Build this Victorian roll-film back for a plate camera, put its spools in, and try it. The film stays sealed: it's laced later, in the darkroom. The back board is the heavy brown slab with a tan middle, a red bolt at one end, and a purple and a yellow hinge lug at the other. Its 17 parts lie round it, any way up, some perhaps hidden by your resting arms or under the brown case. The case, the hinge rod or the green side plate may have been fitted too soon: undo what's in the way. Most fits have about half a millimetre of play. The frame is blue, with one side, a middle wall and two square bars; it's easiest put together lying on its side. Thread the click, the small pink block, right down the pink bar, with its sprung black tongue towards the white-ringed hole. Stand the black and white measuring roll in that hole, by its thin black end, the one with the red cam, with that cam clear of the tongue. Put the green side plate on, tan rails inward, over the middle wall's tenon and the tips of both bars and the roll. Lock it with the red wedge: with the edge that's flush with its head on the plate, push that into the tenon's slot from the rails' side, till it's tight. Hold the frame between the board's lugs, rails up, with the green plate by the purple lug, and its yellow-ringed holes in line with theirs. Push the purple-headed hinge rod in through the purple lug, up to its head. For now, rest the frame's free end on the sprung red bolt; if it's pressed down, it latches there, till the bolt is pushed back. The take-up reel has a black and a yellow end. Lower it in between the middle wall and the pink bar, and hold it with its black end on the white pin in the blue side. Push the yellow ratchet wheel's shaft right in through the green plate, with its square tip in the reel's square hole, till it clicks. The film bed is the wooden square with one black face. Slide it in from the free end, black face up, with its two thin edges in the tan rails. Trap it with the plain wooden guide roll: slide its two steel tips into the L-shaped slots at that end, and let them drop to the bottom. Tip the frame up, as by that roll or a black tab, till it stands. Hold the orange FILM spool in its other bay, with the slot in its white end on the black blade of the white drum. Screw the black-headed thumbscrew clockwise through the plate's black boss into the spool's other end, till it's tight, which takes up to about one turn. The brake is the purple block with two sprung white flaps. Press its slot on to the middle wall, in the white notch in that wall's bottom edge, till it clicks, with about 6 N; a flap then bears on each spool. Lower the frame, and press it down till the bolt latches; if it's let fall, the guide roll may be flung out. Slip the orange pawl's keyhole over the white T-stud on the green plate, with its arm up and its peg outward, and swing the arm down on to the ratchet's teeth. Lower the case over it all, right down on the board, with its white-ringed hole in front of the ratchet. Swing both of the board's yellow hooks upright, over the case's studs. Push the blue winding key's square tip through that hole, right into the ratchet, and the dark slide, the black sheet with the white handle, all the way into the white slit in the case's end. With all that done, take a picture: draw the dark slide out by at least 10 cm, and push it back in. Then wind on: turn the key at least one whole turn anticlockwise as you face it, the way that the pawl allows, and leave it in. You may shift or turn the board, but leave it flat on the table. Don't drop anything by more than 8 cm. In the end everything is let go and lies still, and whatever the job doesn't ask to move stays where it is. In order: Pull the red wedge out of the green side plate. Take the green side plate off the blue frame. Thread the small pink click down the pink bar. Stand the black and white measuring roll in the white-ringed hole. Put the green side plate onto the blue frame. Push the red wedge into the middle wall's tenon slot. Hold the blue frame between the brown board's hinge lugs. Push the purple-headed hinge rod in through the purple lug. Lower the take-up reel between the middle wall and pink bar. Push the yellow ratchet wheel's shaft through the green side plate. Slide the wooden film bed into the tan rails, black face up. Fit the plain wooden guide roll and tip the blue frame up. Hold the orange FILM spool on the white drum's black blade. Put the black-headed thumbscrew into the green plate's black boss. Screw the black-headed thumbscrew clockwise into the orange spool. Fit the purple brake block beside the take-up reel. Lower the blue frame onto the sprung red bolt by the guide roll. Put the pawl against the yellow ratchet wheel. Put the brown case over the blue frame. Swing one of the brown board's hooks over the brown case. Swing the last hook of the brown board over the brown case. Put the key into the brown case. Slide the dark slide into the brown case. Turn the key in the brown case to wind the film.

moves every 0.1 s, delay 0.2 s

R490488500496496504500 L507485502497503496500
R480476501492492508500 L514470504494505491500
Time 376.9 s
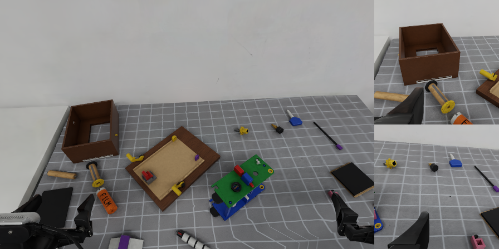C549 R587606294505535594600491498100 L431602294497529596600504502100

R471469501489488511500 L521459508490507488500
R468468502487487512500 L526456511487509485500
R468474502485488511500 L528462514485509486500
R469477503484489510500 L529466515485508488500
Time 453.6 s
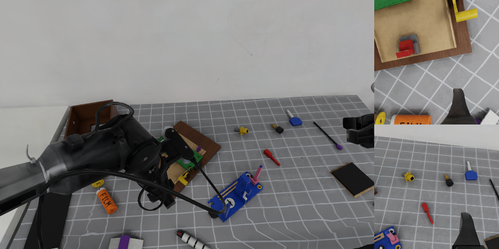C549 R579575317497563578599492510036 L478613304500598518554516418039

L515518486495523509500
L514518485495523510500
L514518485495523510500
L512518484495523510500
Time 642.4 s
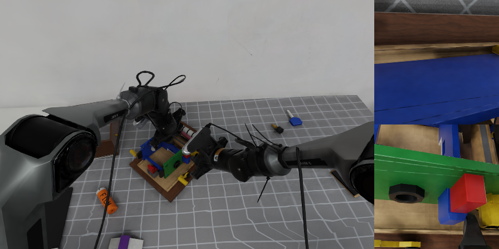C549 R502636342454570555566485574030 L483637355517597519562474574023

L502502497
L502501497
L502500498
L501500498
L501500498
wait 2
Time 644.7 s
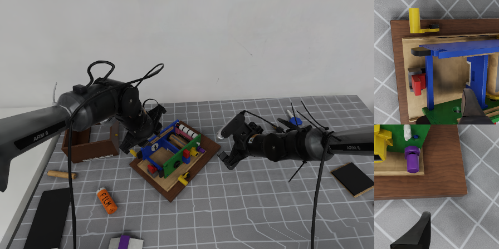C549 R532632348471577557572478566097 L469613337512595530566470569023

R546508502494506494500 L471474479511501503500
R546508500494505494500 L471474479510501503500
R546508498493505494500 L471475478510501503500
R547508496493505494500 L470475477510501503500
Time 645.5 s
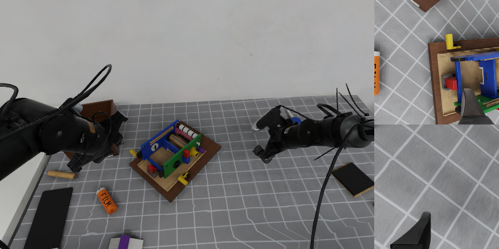C549 R562635351487585551578477559097 L451597321507587548569461561023

R544506486492505498500 L470480475509501504500
R544505485492505498500 L471481476508501504500
R543506483492505499500 L472482476508501504500
R542506480492505499500 L478486481507502503500
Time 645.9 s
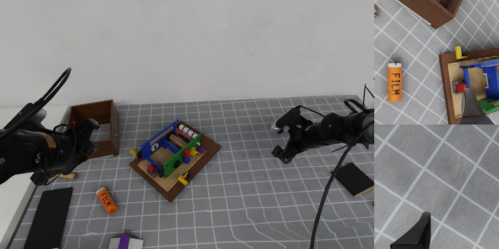C549 R577636349493589546580478556097 L441590313504582557571458557023

R542505478492505500500 L483490485506502502500
R541505477492505501500 L487492489505501502500
R539504475492505501500 L492495493503501501500
R537504473492505502500 L496497497
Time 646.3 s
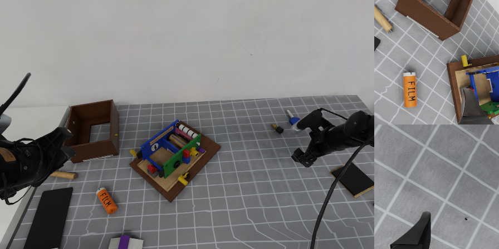C549 R591636344497592540583480552097 L433585306502578562573456553023

R536504472492505502500 L499498499
R535503469492505503500
R533502467493504504500
R531502466493504505500 L499498500
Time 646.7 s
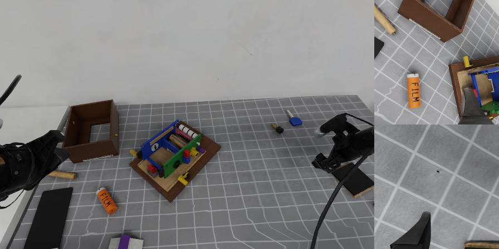C549 R604636337498594534586484548097 L432585305502578563573456552023

R519502476495503504500
R515502477495503504500
R513502477496503504500
R513502476496503505500
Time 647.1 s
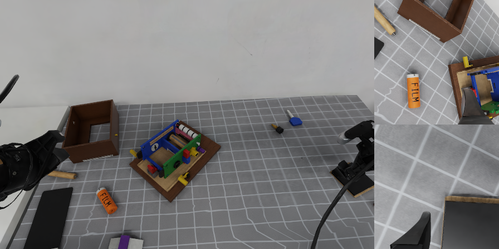C549 R615636329497595530589489545097 L432584305502577563573456552023

R511502478496502505500
R508501481496502504500
R504501486497501503500
R503501488498501503500
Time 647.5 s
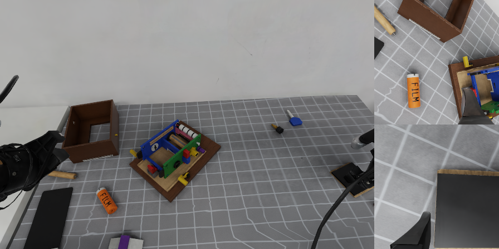C549 R620636323495596528590492542097 L432584305502577563573456552023

R502502488498501503500
R502502487498501503500
R502502487498501504500
R502502487498501504500
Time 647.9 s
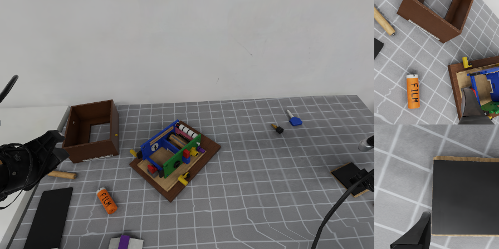C549 R622635321495596527591494541097 L432584305502577564573456552023

R501502489498501504500
R499502491498501503500
R497502493498501502500
R496502495
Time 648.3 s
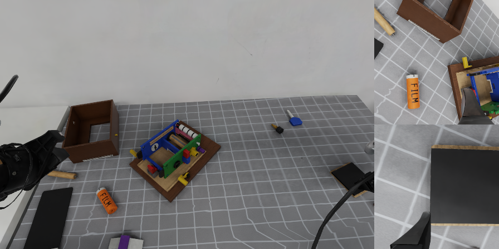C549 R624635318493596527591495540097 L432584305502577564573456551023

R496502495498500502500
R496503495498500502500
R496503495498500502500
R497502495
R498502496
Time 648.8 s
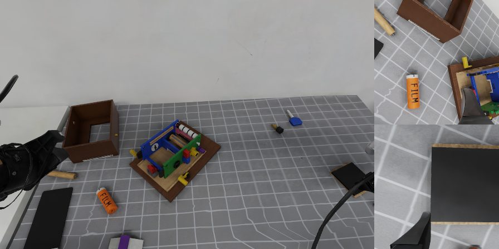C549 R624635318493596526591496540097 L432584305502577564573456551023

R499501498
hold
hold
hold
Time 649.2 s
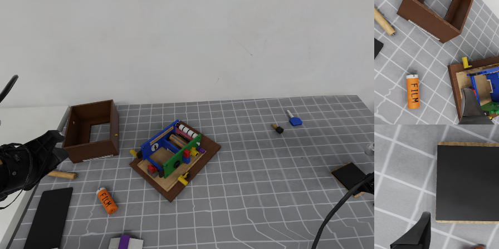C549 R623636317492596525592497540097 L432584305502577564573456551023

R500503500
R499506501
R499507501
R499509502
R499510503500500500500
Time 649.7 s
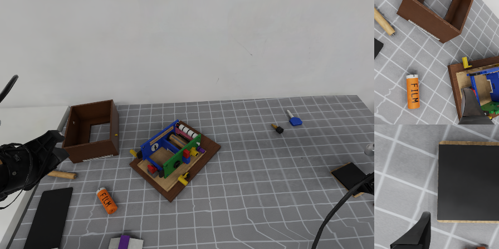C549 R623636317491596525592498540097 L432584305502577564573456551023

R499510504
R499510505
R499510505
R499509505
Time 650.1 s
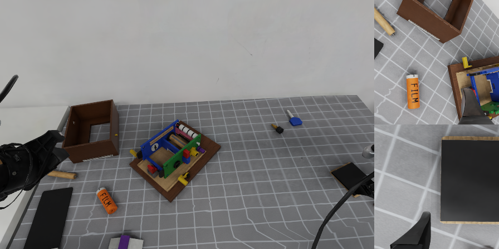C549 R622639316490597524592500539097 L432584305502577564573456551023

R499509505
R499509506
R499509506
R499509505
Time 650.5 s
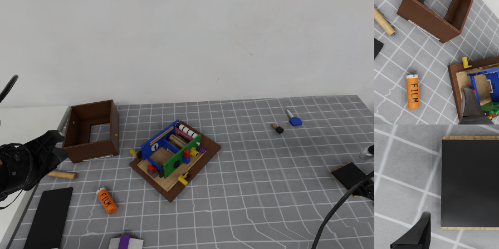C549 R622641317490597524592500539097 L432584305502577564573456551023

R499510505
R499509505
R499507505
R499506504
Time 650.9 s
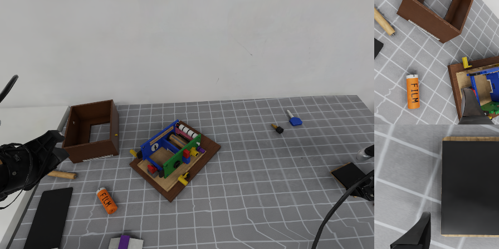C549 R622644317490597524592500539097 L432584305502577564573456551023

R499505504
R499505504
R500505503
R500505503
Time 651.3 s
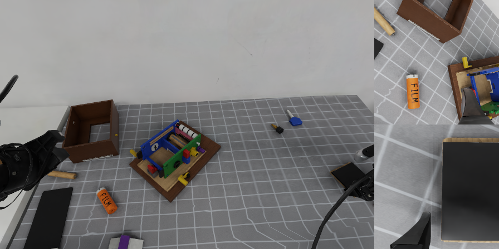C549 R622645318490597524592500539097 L432584305502577564573456551023

R500505503
R500505503
R500504503
R500503503
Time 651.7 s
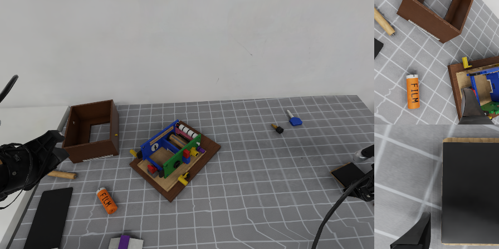C549 R622646318490597524592500539097 L432584305502577564573456551023

R500503502
R500502502
R499502503
R499502502
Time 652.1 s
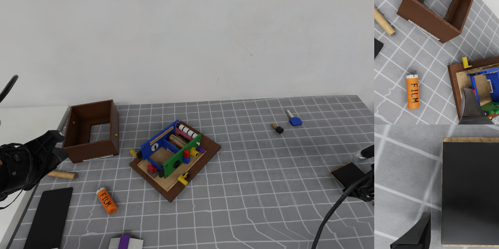C549 R622646318490597524592500539097 L432584305502577564573456551023

hold
R500500500
hold
hold
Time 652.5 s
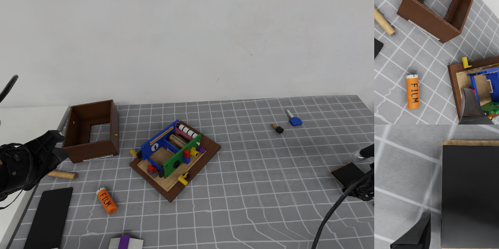C549 R621647318490596525592499539097 L432584305502577564573456551023

hold
R500499500
R500498500
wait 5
R500499500500500500460
R500499500500500500460
R500499500500500500460
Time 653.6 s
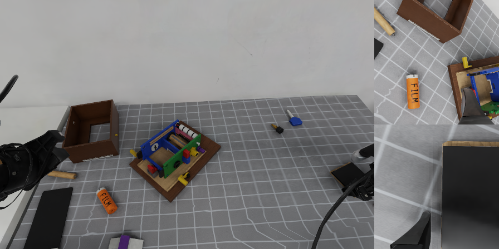C549 R621647319491596525592499539090 L432584305502577564573456551023

R500499500500500501460
R500499500500500501460
hold
hold
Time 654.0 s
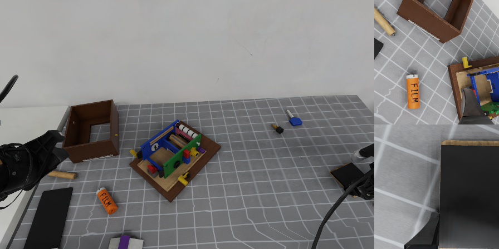C549 R621647319491596525592499539084 L432584305502577564573456551023

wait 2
R499487502500499500490
R498475503
R488461512502492501490
R478454521503485501490
R469449523502480502490
R465446521501479501490
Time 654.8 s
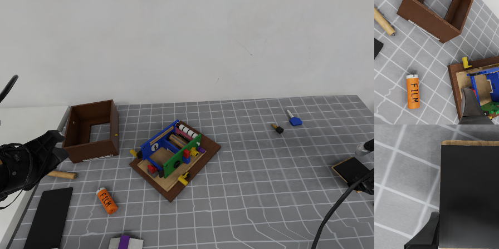C549 R620638321489596525590499544084 L432584305502577564573456551023

R463445514500480500490
R462445510499480499490
R463458511498485499490
R464470515498489498490
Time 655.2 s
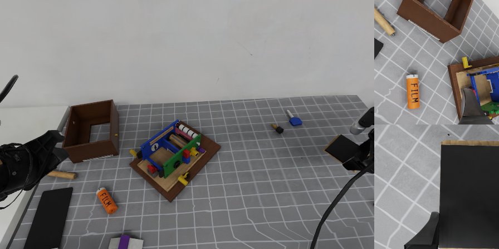C549 R608620329483596523576498565084 L432584305502577564573456551023

R466479517498493498490
R465486520499496498490
R464492522499497498490
R464497523
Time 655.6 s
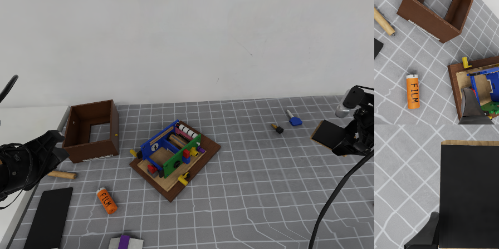C549 R596610334482596519566497575084 L432584305502577564573456551023

R476500516
R475500515499500499490
R470499516
R463499518499499498490
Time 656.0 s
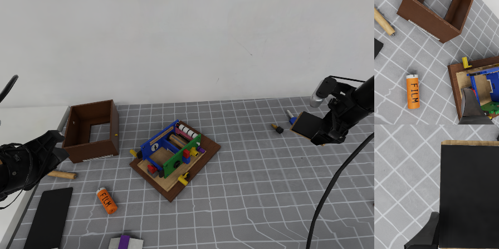C549 R585608341483597518564497577084 L432584305502577564573456551023

R474499513
R473500511
R469500512501500499490
R462499514
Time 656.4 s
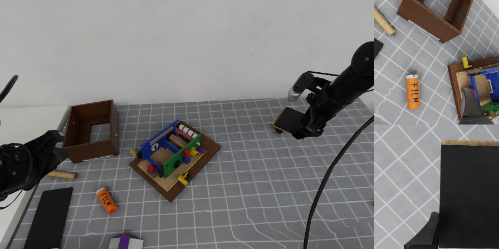C549 R574608345484597517563496578084 L432584305502577564573456551023

R472499510
R471499509
R468499508501500500490
R461499509
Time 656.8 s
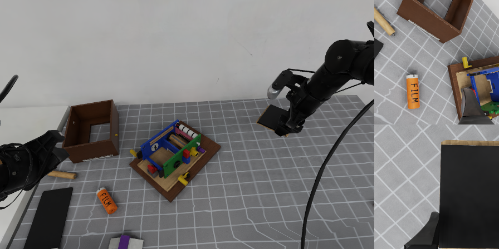C549 R564607348485597517562495579084 L432584305502577564573456551023

R471499506
R470499504502500500490
R466499504
R460499505
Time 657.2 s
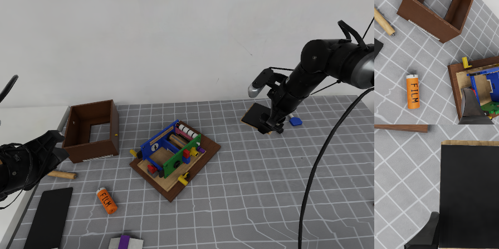C549 R553607350485597518561495579084 L432584305502577564573456551023

R470499505
R470499502502500500490
R467499500502500500490
R460498499503500501490
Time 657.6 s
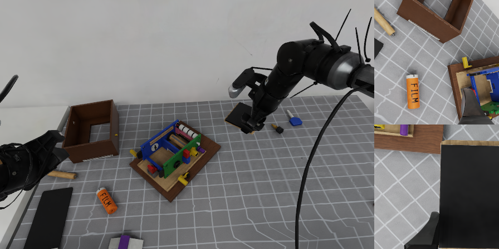C549 R542607350485597519560494580084 L432584305502577564573456551023

R470499500
R470498499
R466498498503500501490
R460498496503500502490
